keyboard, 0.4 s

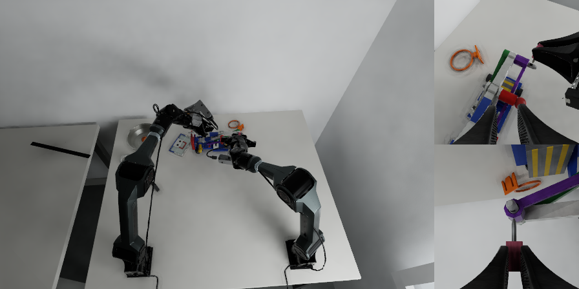R 94 878 654, 13 51 85, -99 -3 17, 13. L -40 825 657, 66 68 31, 49 -8 -87, 21. Camera 1029, 0 82 57, 100 1 0

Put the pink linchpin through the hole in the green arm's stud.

R> x13 L> f1 s1
